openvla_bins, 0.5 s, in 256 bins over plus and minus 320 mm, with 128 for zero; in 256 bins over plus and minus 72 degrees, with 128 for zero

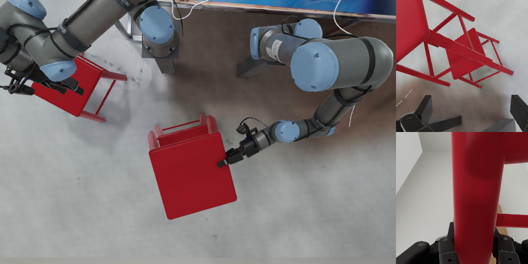R 86 128 1105, -88 47 -6, -12 -10 99, 38. L -416 -132 907, 42 39 82, -86 -11 50, 87. Camera 1218, 7 9 -99

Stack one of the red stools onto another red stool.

127 127 137 128 128 129 0 128 128 128 128 128 128 254
